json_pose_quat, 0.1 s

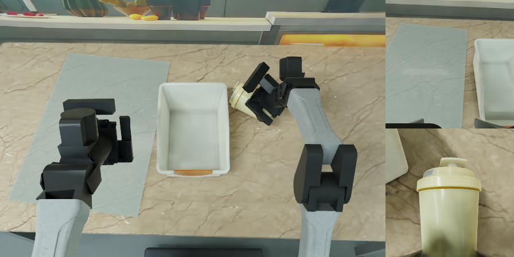R 546 -198 39, 40 35 -85, 81 -57 15, 69. L 333 222 229, 75 0 -67, 1 -100 1, 74. Camera 23 17 898, 47 2 -88, 1 -100 -2
{"right": {"position": [0.546, -0.198, 0.039], "rotation": [0.060, -0.845, -0.457, -0.270], "gripper": 0.069}, "left": {"position": [0.333, 0.222, 0.229], "rotation": [0.004, 0.913, 0.008, 0.408], "gripper": 0.074}}

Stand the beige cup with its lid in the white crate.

{"right": {"position": [0.504, -0.238, 0.058], "rotation": [0.046, -0.805, -0.516, -0.288], "gripper": 0.032}, "left": {"position": [0.333, 0.222, 0.228]}}
